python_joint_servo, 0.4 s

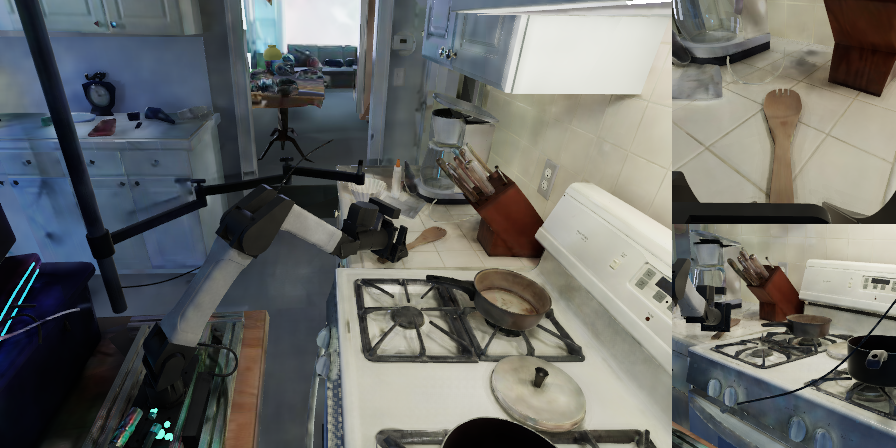R joints 38 135 93 25 3 0, 515 396 18, 78 56 -28, 58 -81 1, 54. Camera 300 -488 602, 4 87 -49, 100 -4 1
arm.servo_j([0.666, 2.348, 1.628, 0.431, 0.044, 0.005])
arm.gripper.move(0.054)

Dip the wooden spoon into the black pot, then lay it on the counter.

arm.servo_j([0.666, 2.385, 1.653, 0.453, 0.046, 0.014])
arm.gripper.move(0.056)
